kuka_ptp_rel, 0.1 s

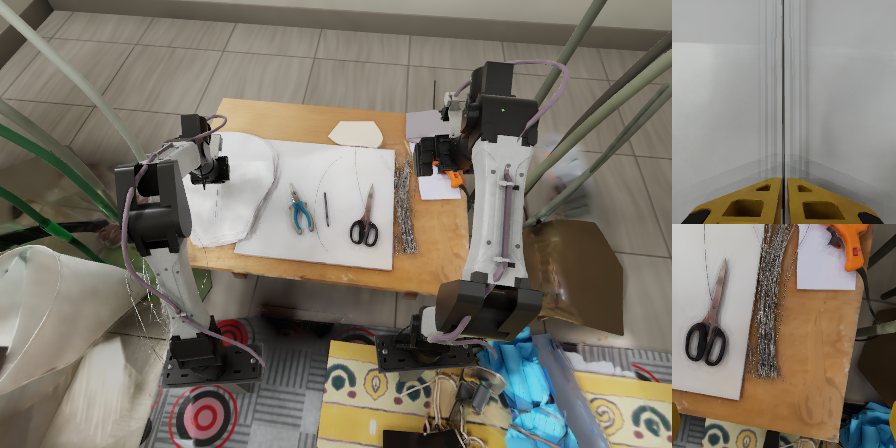R joints -13 77 97 -83 -5 -11, 276 -276 309, 45 -1 -89, -1 -100 0, 94. L joints 4 121 86 -29 2 2, 495 259 45, 44 1 -90, 2 -100 0, 1. Camera -189 -33 878, 52 -2 -85, -6 -100 -1

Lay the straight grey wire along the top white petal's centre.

L: GRIP(0.0)
